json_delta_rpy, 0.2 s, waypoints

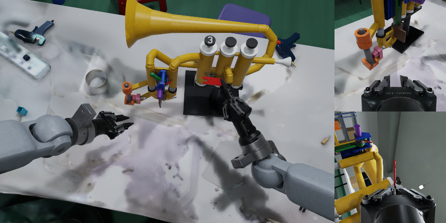R 546 -5 318, 67 62 40, -7 -49 87, 4. L 434 261 157, 54 -45 -71, -64 -77 0, 24. Camera 95 58 1046, 41 9 -91, 21 -98 0

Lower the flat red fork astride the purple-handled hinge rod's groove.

{"right": {"position": {"x": 1.7, "y": -1.1, "z": 0.8}, "rotation": {"roll": 0.0, "pitch": 0.0, "yaw": -0.2}, "grip": 0.00}, "left": {"position": {"x": 0.1, "y": 0.0, "z": 0.1}}}
